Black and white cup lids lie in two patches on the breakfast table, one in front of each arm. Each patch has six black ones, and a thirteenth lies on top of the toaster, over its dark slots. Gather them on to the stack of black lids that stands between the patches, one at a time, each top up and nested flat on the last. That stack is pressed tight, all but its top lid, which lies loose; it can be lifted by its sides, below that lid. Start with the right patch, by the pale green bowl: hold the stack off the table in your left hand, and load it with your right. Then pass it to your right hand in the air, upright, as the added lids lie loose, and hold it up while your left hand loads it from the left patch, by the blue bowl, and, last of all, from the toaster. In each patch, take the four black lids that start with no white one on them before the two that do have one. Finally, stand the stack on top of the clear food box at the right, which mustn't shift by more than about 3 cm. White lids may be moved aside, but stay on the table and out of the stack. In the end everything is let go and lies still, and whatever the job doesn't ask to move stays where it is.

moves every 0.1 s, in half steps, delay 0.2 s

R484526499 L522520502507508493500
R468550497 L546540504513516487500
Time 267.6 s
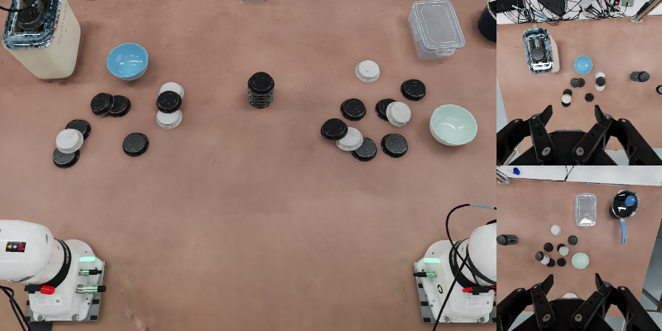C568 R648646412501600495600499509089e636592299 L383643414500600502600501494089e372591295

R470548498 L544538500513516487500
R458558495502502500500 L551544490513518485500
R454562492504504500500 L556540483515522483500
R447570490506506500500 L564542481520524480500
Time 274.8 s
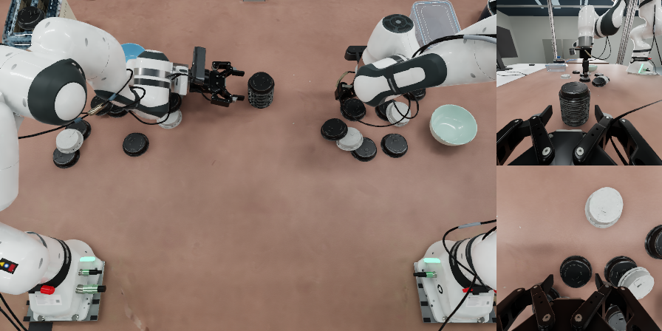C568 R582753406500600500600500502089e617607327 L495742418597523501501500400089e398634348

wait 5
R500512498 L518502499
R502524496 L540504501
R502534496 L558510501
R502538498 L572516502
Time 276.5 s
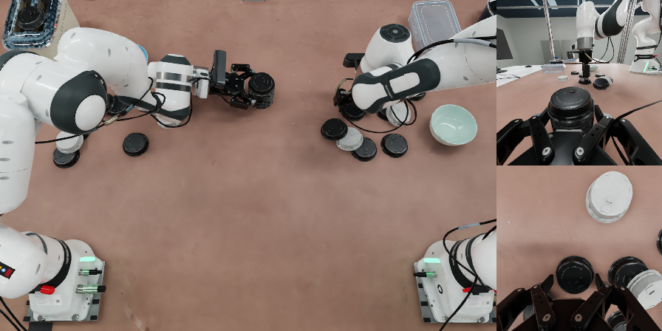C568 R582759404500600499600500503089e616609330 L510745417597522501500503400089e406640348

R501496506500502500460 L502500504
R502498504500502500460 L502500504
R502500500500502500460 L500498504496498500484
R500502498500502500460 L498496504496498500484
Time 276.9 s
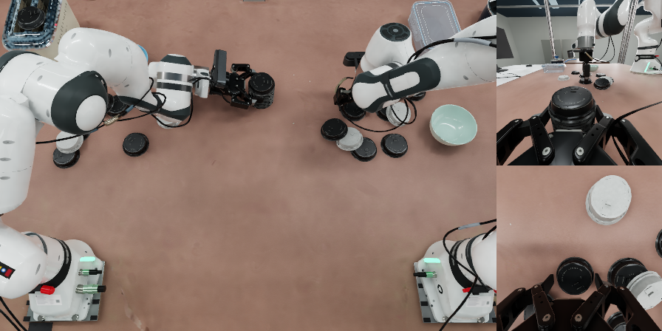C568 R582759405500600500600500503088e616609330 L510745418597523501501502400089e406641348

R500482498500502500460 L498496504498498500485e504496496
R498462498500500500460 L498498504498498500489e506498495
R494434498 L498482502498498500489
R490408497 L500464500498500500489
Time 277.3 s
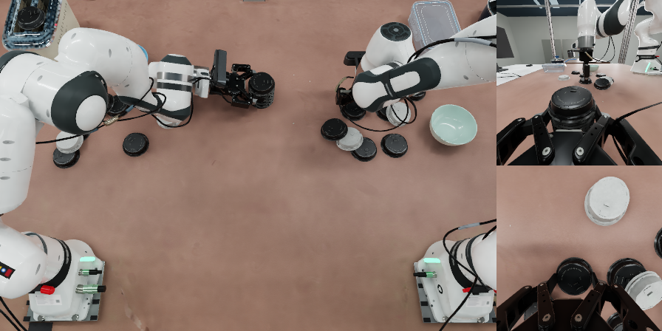C568 R582758406500600500600500502076e616609330 L510745418597523502501502400084e406641348

R480390496 L504454498
R470384496 L506444499
R466400493 L506444497
R456410494 L512450495
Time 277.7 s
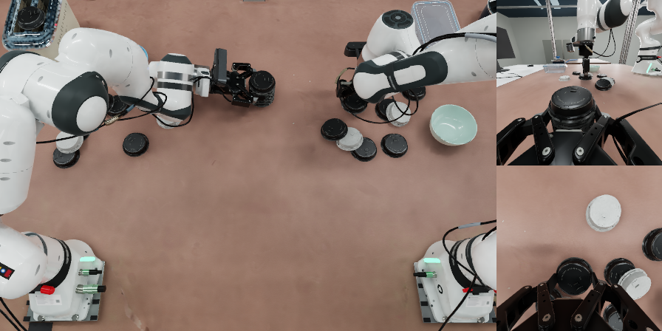C568 R580748408500600501600499502076e617606326 L511744419597522502502502400084e406640347

R450416496 L517458493
R448422500 L521466494
R442420503 L539472495
R437420505 L556474499
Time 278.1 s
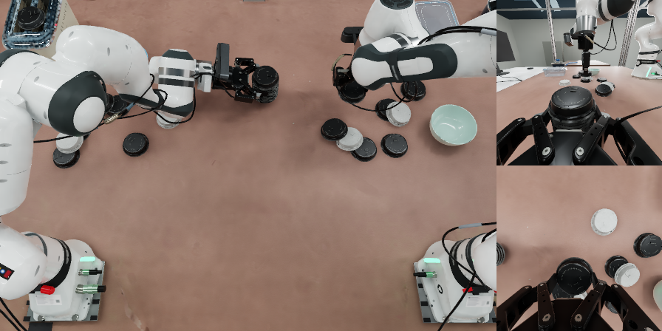C568 R576737409501600501600499502076e618602320 L513739419598521502501502400084e407638346

R442426503 L562476501
R437432505 L578482504
R433436507 L588488507
R441450505 L577496510
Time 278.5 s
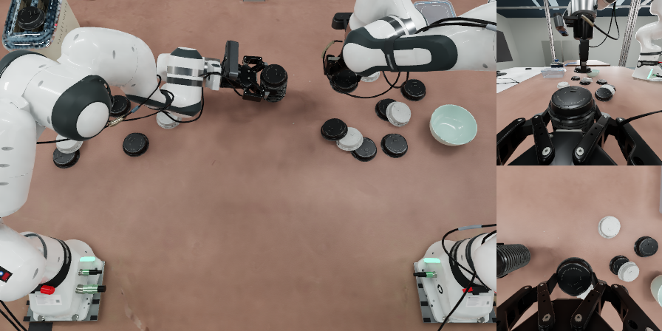C568 R566725411501600501600499502076e617601318 L521735418597522501501502400084e410638344

R433462510 L575500512
R425474514 L571500516
R410492521 L551498516
R404506524 L533496517
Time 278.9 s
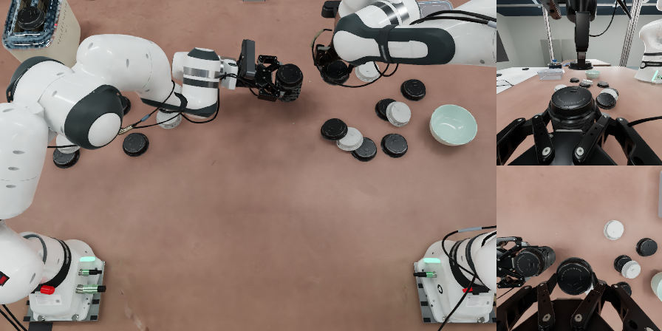C568 R558717412500600502600500502076e615602318 L532734417597523501500502400084e415642343

R409516527 L515496515
R436518523 L505496514
R448520522 L501494512
R458518519 L501494510
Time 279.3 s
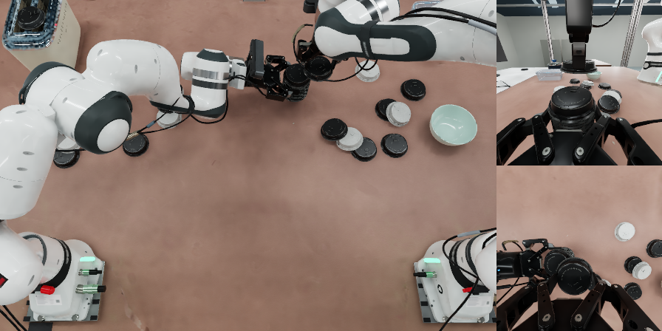C568 R545716415500600501600500502076e610605322 L537735418597523501500502400084e417645343

R460514517 L501494508
R461512513 L501496506
R465510509
R469508507
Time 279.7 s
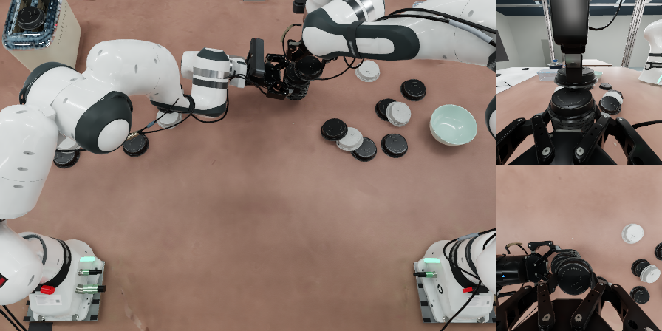C568 R540719417500600501600500502076e607610326 L537734419597523502501501400084e418646343

R473508506
R475506506
R475506506
R477506506
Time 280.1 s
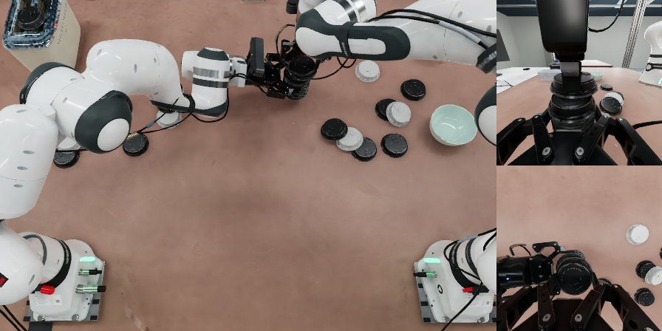C568 R536720418500600501600500502076e605612328 L537734420597523502502500400084e417646343

R482504504
R488504503
R490502501
R492500499
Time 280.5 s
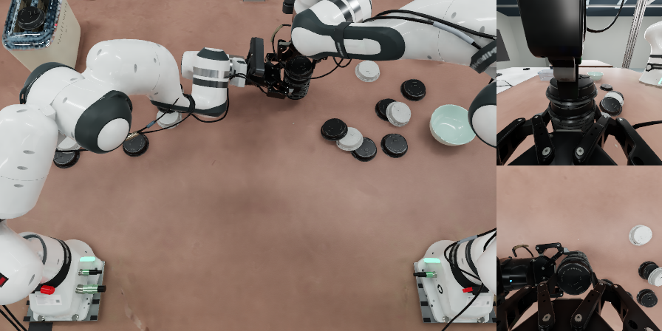C568 R534721419500600501600500502076e603613329 L537734420597522502502500400084e417646343

R494500500
R494500498
R494500500
R496500500
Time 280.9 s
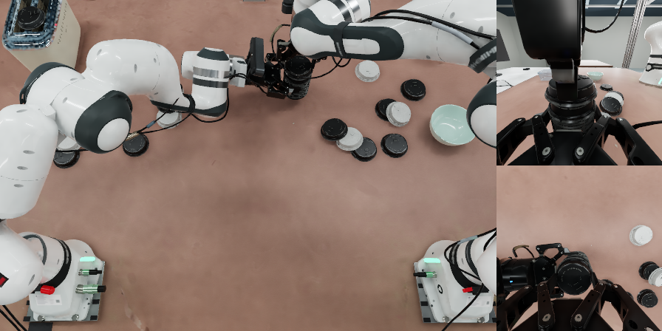C568 R533721419500600501600500502076e603614329 L537734420597522502502500400084e417646343

hold
hold
hold
hold
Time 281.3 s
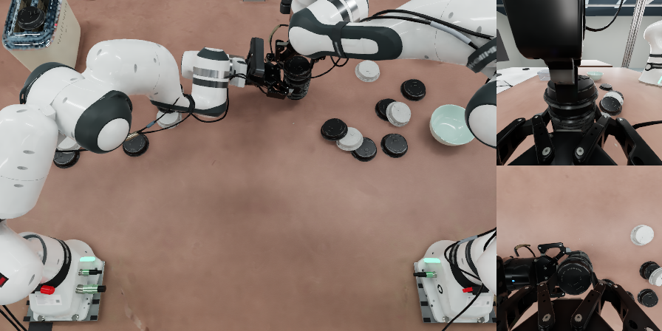C568 R532721419500600500600500502076e603614329 L537734420597523502502501400084e417646343

hold
hold
hold
hold
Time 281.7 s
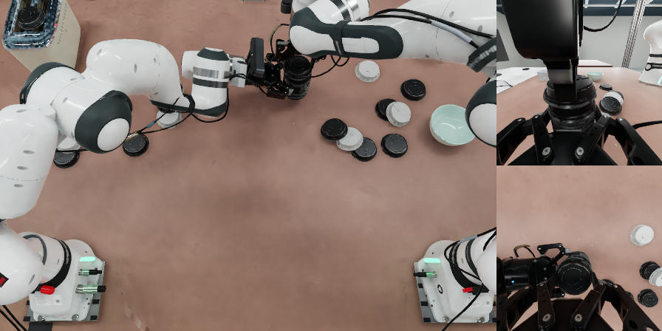C568 R533721419500600500600500502076e603614330 L537734419597523502502501400084e417646343

R504512498
R506524499
R506532499
R506538499
R504530500
R502520500
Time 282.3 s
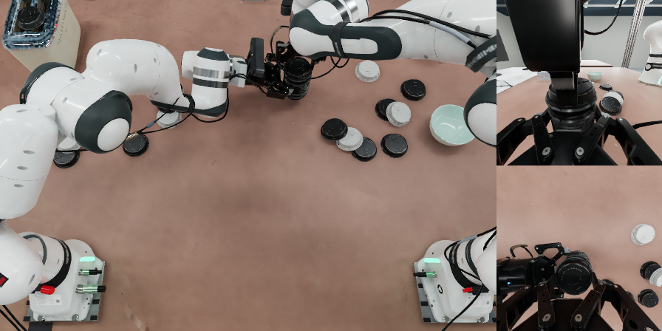C568 R533723419501600499600499502076e603615330 L537734419597523502502501400084e417646343

R502510500
R502504500
hold
hold
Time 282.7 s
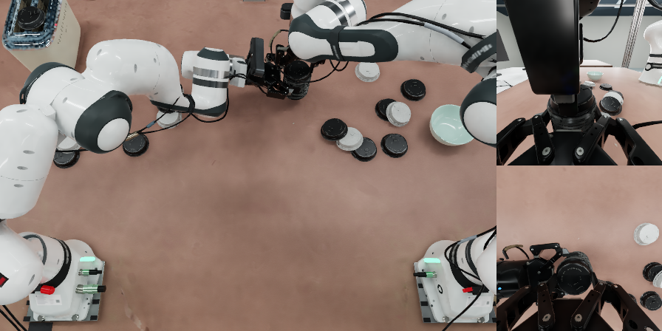C568 R533726419501600499600499502076e602616331 L537734420597523502502501400084e417646343

R504498496 L500496496
R504498496 L502496496
R504496496500500498514 L502496496
R504496496498500498513 L502496496
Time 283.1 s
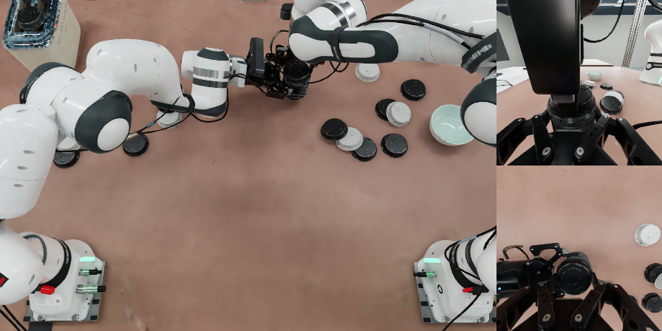C568 R533727419500600500600500502076e603616331 L537735420597523502502501400084e417646343

R506478499498500498513 L500496496
R506460499498500498509 L500496498
R512450499
R516448497
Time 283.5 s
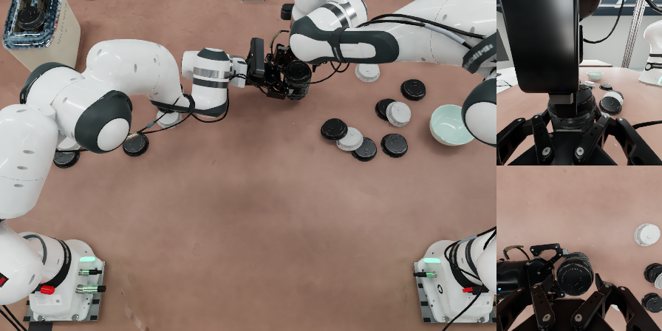C568 R533726419500600500600500502089e603615331 L537734419597523502501501400084e417646343

R530458498
R542470499
R566484497
R585492497
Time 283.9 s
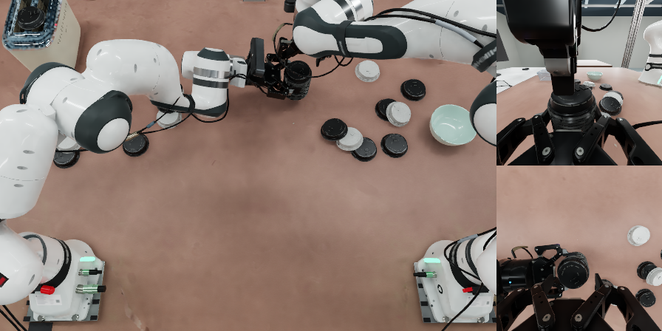C568 R536720420500600501600500501089e605613329 L537734419597523501501501400084e417646343

R597494496
R571492496
R569494496
R569496494500498506500
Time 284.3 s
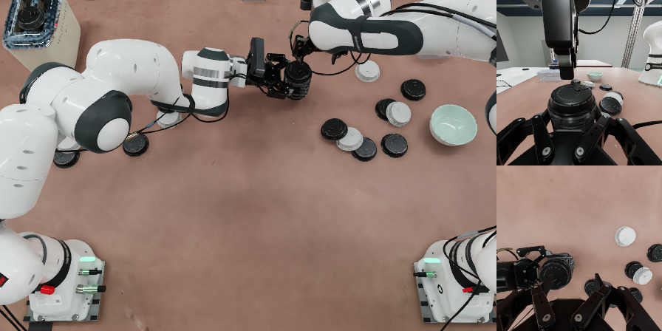C568 R546720421502600500600498501089e608610327 L537734419597523501501501400084e417646343

R575498494500498506500
R583504495498498506500
R587508495498498506500
R583510497498498506500
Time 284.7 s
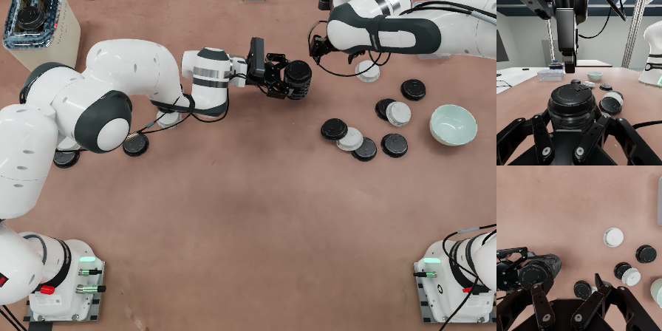C568 R560720421503600501600497500089e613606325 L537734419597523502501501400084e417646343

R580518499497498508500
R576524498497496508500
R574528498497496508500
R574530500500498506500
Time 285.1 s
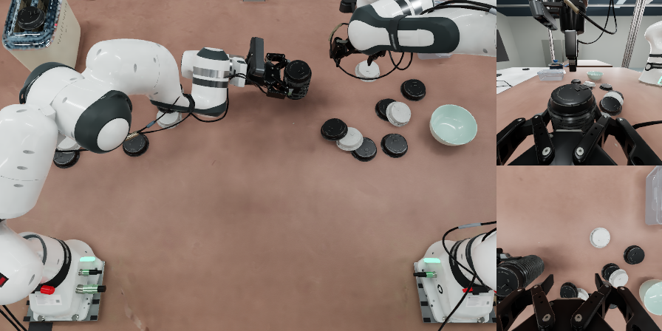C568 R573723421503600501600497500089e617604323 L537734420597523502501501400084e417646343

R574532500500498506500
R572534502500498506500
R548522500500498506500
R548522502500498506500
